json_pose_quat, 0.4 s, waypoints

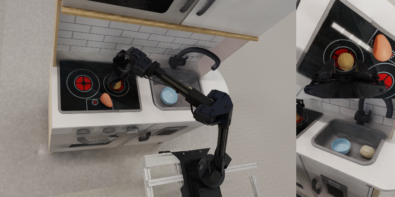R 330 274 28, -5 -2 -100, -54 84 1, 43. Camera 2 501 700, 33 -42 -84, -16 -91 39
{"arm": {"position": [0.330, 0.274, 0.028], "rotation": [0.026, 0.283, -0.959, 0.005], "gripper": 0.043}}

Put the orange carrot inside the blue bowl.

{"arm": {"position": [0.306, 0.289, 0.074], "rotation": [0.011, 0.308, -0.951, 0.003], "gripper": 0.050}}
